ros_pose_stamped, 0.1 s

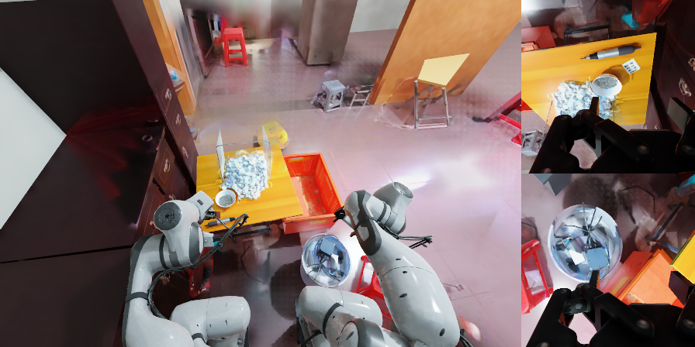R 306 -337 660, 7 29 -96, 69 68 25, 88. L 346 259 781, 47 0 -88, 3 100 2, 89. Camera -66 28 1544, 63 -2 -78, -6 -100 -3
right_pose: {position: {x: 0.3057, y: -0.3369, z: 0.6605}, orientation: {x: -0.374, y: -0.916, z: -0.147, w: 0.021}}
right_gripper: {position: 0.0884}
left_pose: {position: {x: 0.3460, y: 0.2587, z: 0.7812}, orientation: {x: 0.016, y: 0.971, z: 0.005, w: 0.240}}
left_gripper: {position: 0.0888}

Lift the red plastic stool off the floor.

right_pose: {position: {x: 0.2875, y: -0.3653, z: 0.6277}, orientation: {x: -0.521, y: -0.819, z: -0.201, w: 0.133}}
